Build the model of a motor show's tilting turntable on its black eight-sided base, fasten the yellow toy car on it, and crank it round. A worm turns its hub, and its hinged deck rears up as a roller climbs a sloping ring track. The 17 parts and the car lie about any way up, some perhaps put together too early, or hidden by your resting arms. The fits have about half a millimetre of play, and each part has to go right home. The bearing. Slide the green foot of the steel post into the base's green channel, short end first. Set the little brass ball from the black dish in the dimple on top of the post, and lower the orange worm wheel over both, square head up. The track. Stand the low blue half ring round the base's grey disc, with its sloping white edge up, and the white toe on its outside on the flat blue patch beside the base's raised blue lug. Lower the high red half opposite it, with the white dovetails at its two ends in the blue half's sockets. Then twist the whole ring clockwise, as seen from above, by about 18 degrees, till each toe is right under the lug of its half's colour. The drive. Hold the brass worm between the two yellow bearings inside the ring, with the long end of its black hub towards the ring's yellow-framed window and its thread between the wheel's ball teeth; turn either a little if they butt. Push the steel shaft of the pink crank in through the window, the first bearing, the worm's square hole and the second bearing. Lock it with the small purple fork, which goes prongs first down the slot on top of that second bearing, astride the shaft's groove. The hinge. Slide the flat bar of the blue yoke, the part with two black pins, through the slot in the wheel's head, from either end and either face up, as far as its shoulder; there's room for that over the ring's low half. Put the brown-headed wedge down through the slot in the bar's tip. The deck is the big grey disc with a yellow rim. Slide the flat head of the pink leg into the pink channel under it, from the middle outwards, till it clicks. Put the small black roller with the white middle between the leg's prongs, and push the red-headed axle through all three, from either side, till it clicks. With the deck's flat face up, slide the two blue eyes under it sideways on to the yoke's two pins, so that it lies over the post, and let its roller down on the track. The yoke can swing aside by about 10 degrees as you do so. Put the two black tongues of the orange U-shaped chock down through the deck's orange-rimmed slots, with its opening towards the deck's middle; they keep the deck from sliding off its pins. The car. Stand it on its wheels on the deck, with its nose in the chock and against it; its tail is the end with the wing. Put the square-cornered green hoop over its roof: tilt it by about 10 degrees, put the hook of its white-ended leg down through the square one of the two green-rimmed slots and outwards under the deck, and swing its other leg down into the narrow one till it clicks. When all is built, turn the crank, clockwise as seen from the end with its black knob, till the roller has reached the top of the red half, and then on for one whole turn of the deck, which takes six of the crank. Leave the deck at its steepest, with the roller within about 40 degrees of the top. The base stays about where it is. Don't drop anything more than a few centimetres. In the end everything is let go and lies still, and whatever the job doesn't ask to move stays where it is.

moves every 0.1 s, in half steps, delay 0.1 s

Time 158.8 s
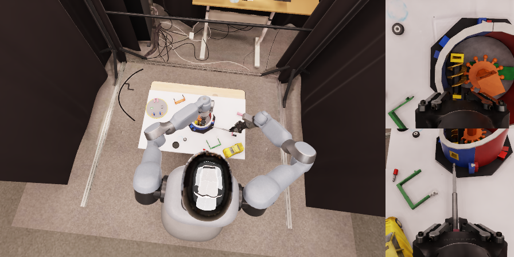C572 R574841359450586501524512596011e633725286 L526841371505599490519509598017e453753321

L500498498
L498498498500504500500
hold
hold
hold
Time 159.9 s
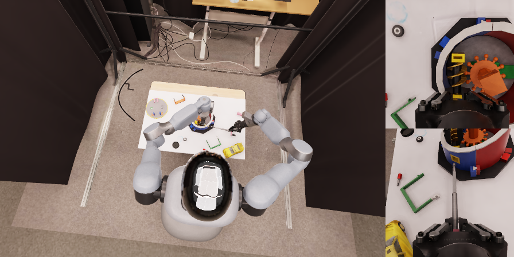C572 R572841359447585496522518596011e631726289 L526841370505599490522508597017e452753321

R490498505 L500498504
R492498504 L500498504
R490498505 L500498504
R488498507
R486498507 L500498504
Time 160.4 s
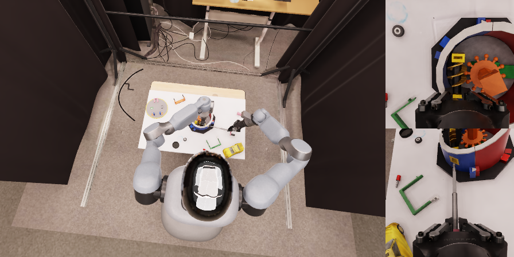C572 R570841359447585496523519596011e630727290 L526841370505599490522508597017e452753321

R492498504
R492498504
R490498505
R486498505
R490498505
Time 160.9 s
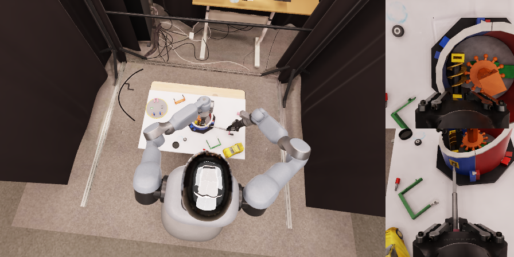C572 R568841360447585496523519596011e629727291 L526841371506599490522508597017e452753321

R492498504
R490498505
R488498505
R490496505
R490498505
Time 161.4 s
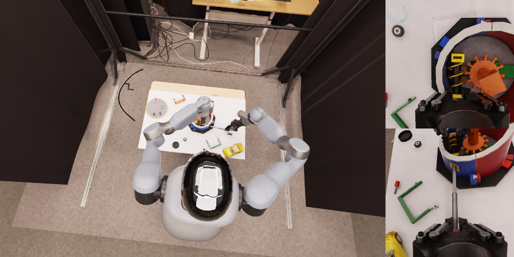C572 R565841361447585496523519596011e628728292 L526841371506599490522508597017e452753321

R490498507
R486498505
R492498504
R492498504
R490498505
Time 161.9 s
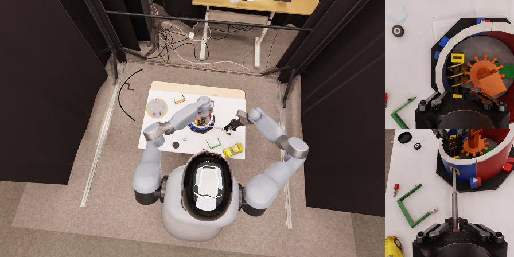C572 R563841361447585496523519596011e627728293 L526841371506599490522508597017e452753321

R488498505
R488498505
R490498505
R490498505
R488498505
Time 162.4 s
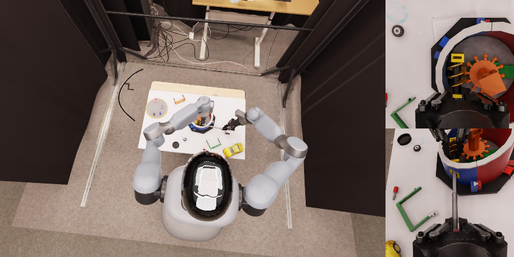C572 R561841362447585496523519596011e627728293 L526841371506599490522508597017e452753321

R490496505
R490496505
R490498505
R486498505
R490498505
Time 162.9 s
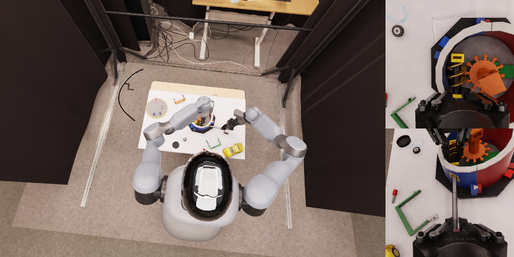C572 R559841362447585496523519596011e626729294 L526841371506599490522508597017e452753321

R490498505e496510496
R488498505e496510496
R488498503
R492498502
R492500502
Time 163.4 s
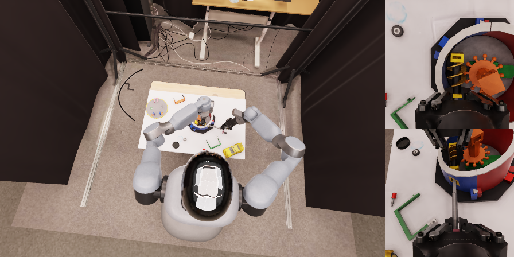C572 R556841363447585496523518596011e625730294 L526841371506599491522508597017e452753321

R488500503
R488498503
R500500500
hold
hold
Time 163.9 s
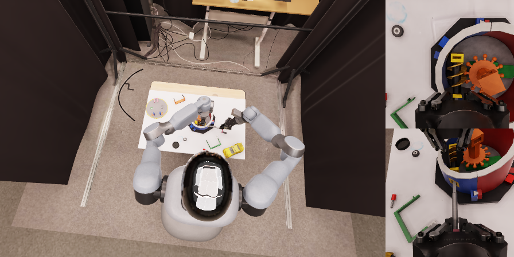C572 R555841363447585496523519596011e624730295 L526841371506599491522508597017e452753321

hold
R498500502 L500502500
R496500502 L502504500
R494500502 L502504500
R490500503
R488500503
R486500503
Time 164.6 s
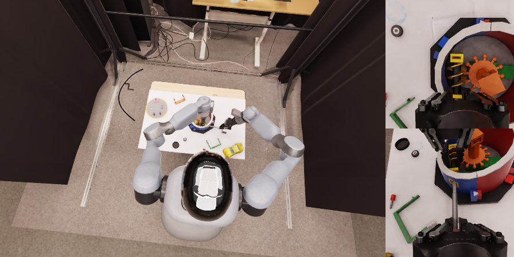C572 R555841364447585496523518596011e624731295 L526841371506599491522508597017e452753321

R500500500 L500500500
R500500500
hold
hold
hold
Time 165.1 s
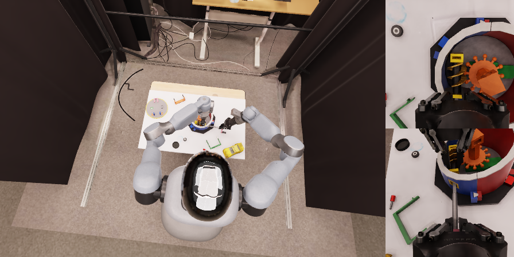C572 R554841364447585496523518596011e624731295 L526841371505599491522508597017e452753321

R500500498 L500500498
R500498496 L500498496
R496498498
R492498498
R488500501
R486500501
R486500501
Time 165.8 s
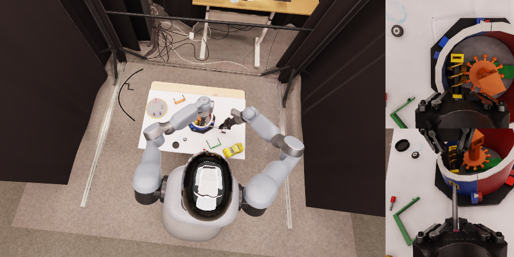C572 R554841364447585497523518596011e624731295 L526841371506599491522508597017e452753321

R484500503
R500500500 L500500500
R500500500
hold
hold
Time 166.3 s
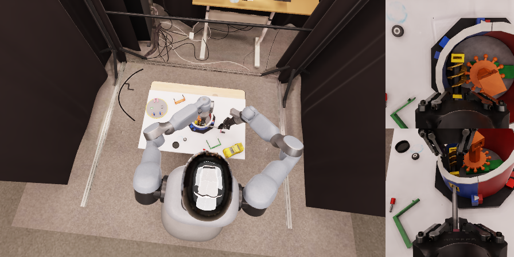C572 R553841364447584497523518596011e623731295 L526841371505599491522508597017e452753321

hold
R498502502 L500502502
R498502502 L500502504
R494502504
R490500505
R488500503
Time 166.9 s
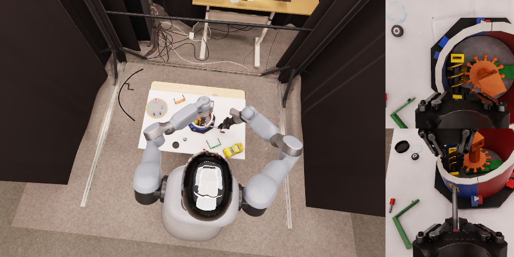C572 R552841364447584496523519596011e623731296 L526841371506599490522508597017e452753321

R492500502
R490500503
R492500502
R494500502
R496500502
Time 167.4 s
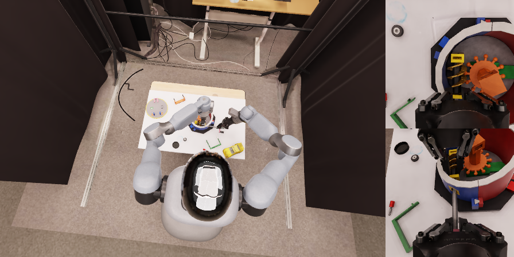C572 R550841365447585496523519596011e622732297 L526841371506599490522508597017e452753321

R496500502
hold
hold
hold
R500500500 L500500500
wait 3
L500500500500500500514
hold
hold
L500502494498500500493
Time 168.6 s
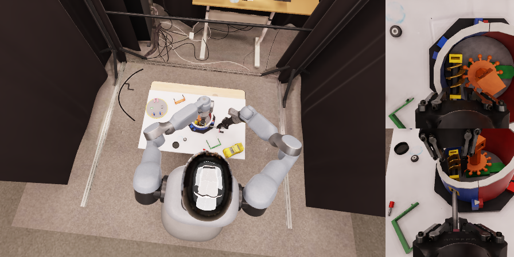C572 R550841365447585496523518596011e622732297 L526841372506599491522507597027e452753321

L500502494498500500493
L500502494498500500494
L502500496
L502500496
hold
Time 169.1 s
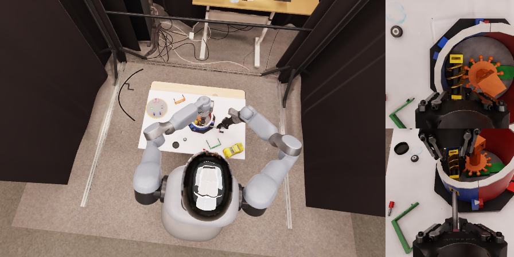C572 R550841365447585496523518596011e622732297 L525841371505599491522508597021e452753322

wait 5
L500488500
L498474500
L496454506
L497442510
L474452505508512502500
L450468499516524505500
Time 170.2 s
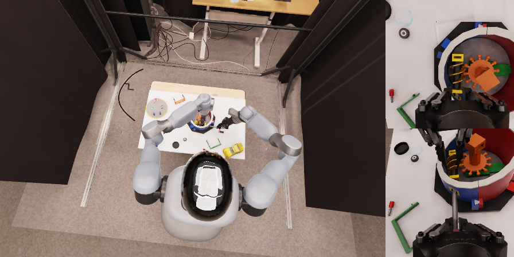C572 R550841365447585496523518596011e622732297 L524833371505599491523508597021e448750323

L433484490519530509500
L437490484520534507500e421480493
L437496482520534507500e417476491
L433494488521534509500
L439492489520534507500
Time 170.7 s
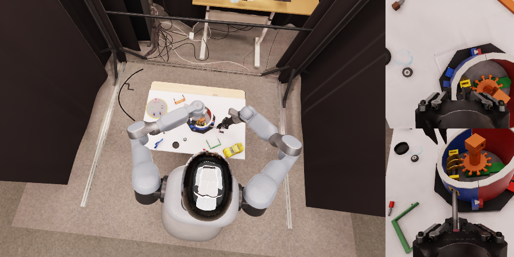C572 R550841365447585496523518596011e622732297 L507830369498600507547495588021e429746321

L437494488520534507500
L435500484520534507507
L439502480518534507507
L437504480519532509506e430464470
L437502482519532509500e430462468
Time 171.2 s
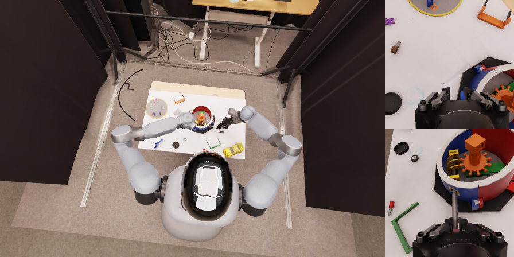C572 R550841365447585496523518596011e622732297 L490830367496596527571484568026e411740314

L435500484519532509500
L437498486520532507500
L437504478518534507500
L435504478516532507500
L435502480519532509500
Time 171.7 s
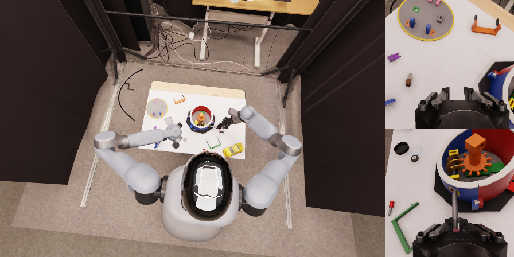C572 R550841365447585496523518596011e622732297 L474830365499589545589480541027e394730303

L435502482519532509500
L435504478516532507500e448462431
L431502480516530507500e452460429
L431506480517530509500
L433506482519530509500
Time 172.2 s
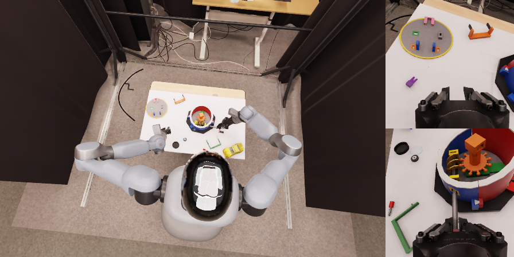C572 R550841365447585496523518596011e622732297 L457829361509580560598482510027e381720287

L429516480519530509500
L423522482519530511500
L421532483517528511500
L423536484517528509500
L445528489510516507500
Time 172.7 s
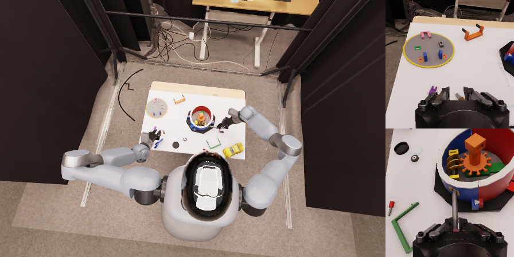C572 R550841365447585496523518596011e622732297 L442832358522569569597489479027e375711277

L449526491508512508500
L464520494510518505500
L453528489508516508500
L462522494506512506500
L476522501504508504500
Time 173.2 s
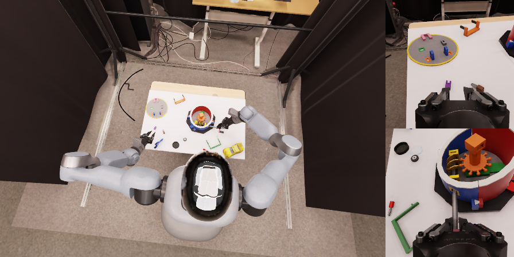C572 R550841365447585496523518596011e622732297 L432838356529564571594497465027e375710275

L488520507504506502500
L494518508e504520498
L492516504502504502500e502516496
L494512506
L496512504500504502500
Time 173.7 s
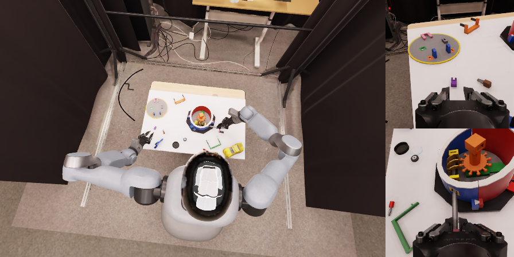C572 R550841365447585496523518596011e622732297 L429842357531562572592499461027e375713275

L496512506
L496512506502504502500
L498508506
L498504502
hold
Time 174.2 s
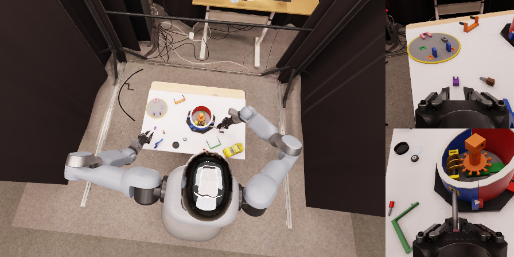C572 R550841365447585496523518596011e622732297 L429844359532562572591501458027e376715276

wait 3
R494500502
R490498503
R488498503
R486498505
R484498505
R486498505
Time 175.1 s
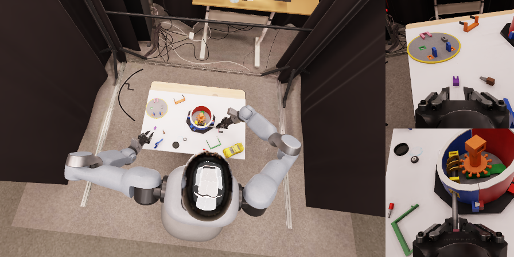C572 R548841365447585496523519596011e621732297 L429844359533562572591501458027e376715276

R488496505
R486496505
R486496505
R486496505
R486496505
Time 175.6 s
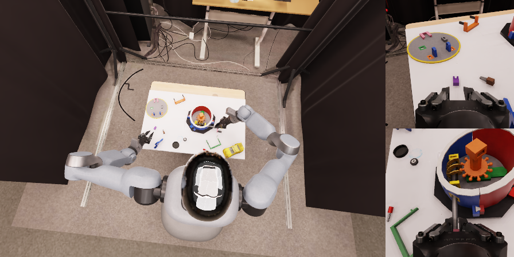C572 R546841366447585496523519596011e620732298 L429844359533562572591501458027e376715276

R484496505
R484496505
R484494505
R486496505
R486496505
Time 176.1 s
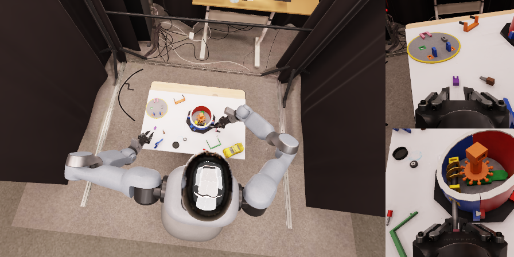C572 R544841366447585496523519596011e619733299 L429844359533562572591501458027e376715276

R488498505
R488498505
R488498505
R488496505
R488496505
